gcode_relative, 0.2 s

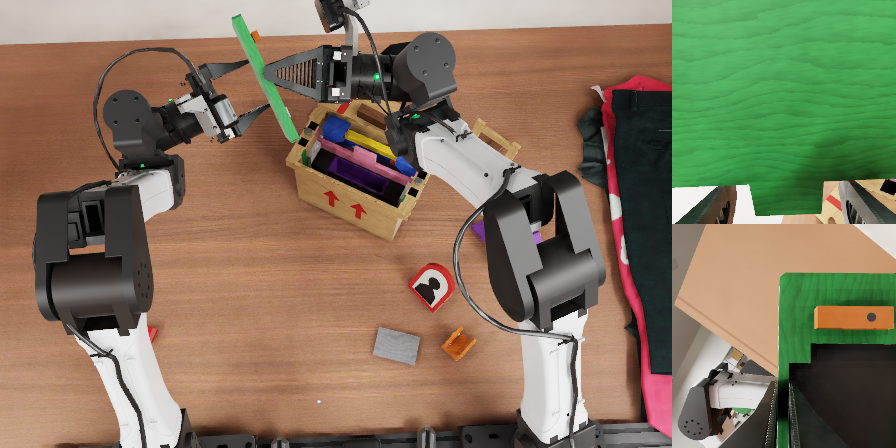R 447 93 316, -2 99 17, 56 15 -82, 6. L 498 120 222, 40 -91 10, -72 -38 -58, 60. Camera 24 31 896, 36 -1 -93, -4 -100 0

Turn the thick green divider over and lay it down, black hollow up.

T1 G91 G1 X-1.7 Y-0.8 Z0.6 A-0.1 B0.1 C0.2 S0.0
T2 G91 G1 X-5.1 Y8.6 Z-2.8 A-0.1 B0.4 C0.1 S60.6
